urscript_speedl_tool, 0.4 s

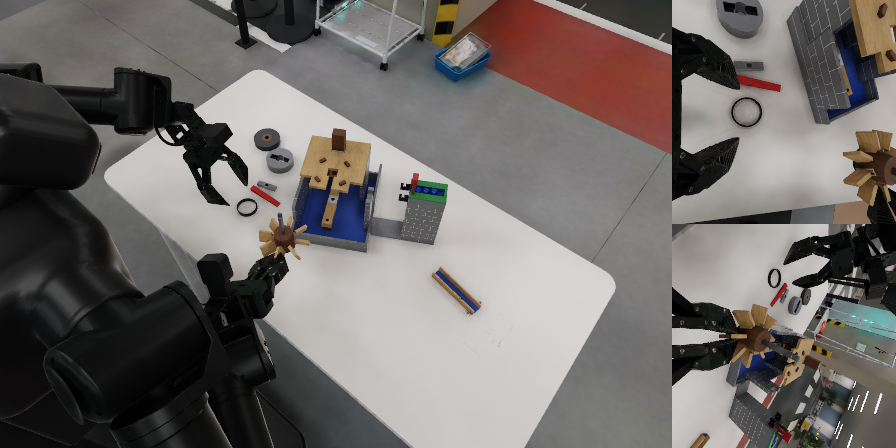R -128 864 502, 30 40 86, 92 -35 -16, 6. L -253 937 723, 43 87 -25, -51 1 -86, 70. Camera 976, -1 83 56, 100 1 0

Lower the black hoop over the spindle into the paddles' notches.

speedl(in_tool([0.000, 0.000, 0.000, 0.00, 0.00, 0.00]), a=5) # right
rq_move(255) # right
speedl(in_tool([-0.001, -0.002, 0.017, 0.00, 0.00, 0.00]), a=5) # left
rq_move(66) # left
